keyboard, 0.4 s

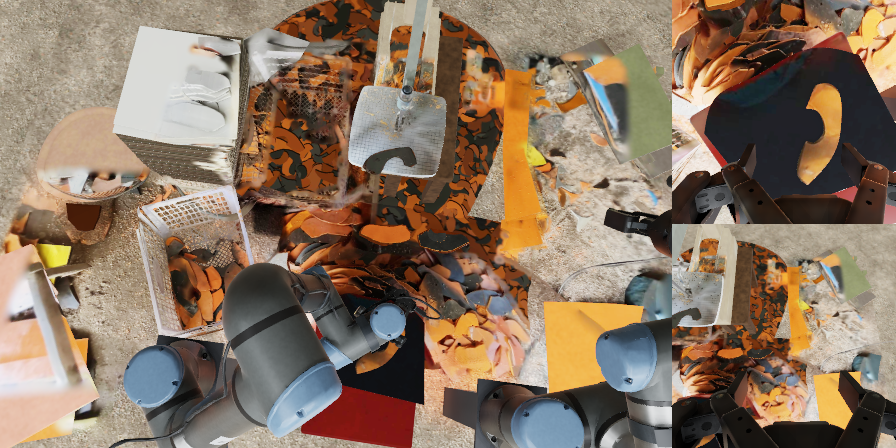R 518 836 249, 7 88 46, 99 -1 -14, 87. L 113 1391 102, 1 100 3, 81 1 -59, 82. Camera 1258, 0 96 27, 100 0 0

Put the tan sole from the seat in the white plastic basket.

L> d33 f62 s18 k1 e1 j1
